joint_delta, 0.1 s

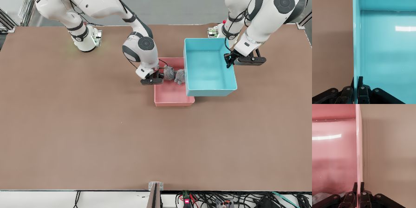R joints 41 29 14 -111 -7 144 58, 366 0 75, -1 9 -100, 1 -100 -9, 4. L joints -6 -28 -12 -152 -10 125 -10, 358 405 242, -1 -6 -100, 0 -100 6, 3. Camera 826 24 936, -34 -2 -94, 0 100 -2

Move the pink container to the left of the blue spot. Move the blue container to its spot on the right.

R502505498505499501505496 L499502502503498504497497
